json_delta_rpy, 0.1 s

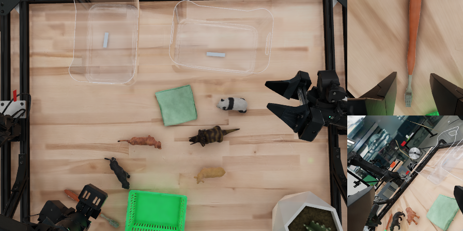R 63 -204 209, 27 96 0, 64 -18 -75, 80. L -231 243 65, -3 -2 -100, 86 -52 -2, 34. Camera 0 2 870, 4 1 -100, -2 -100 -1

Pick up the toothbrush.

{"left": {"position": {"x": -1.6, "y": 0.4, "z": -1.1}, "rotation": {"roll": 0.1, "pitch": -0.2, "yaw": -1.2}, "grip": 0.41}}
